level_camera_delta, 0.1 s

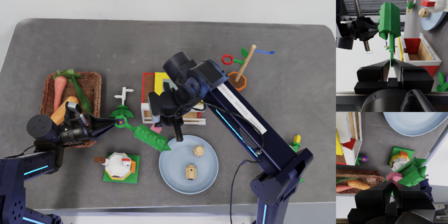R -2 656 270, -49 86 -15, 21 -6 -98, 0. L -129 693 289, 96 1 27, -1 100 0, 6. Camera 865, 4 90 43, 100 -4 0

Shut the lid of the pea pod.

R501508500492499505500 L500500500500500500494
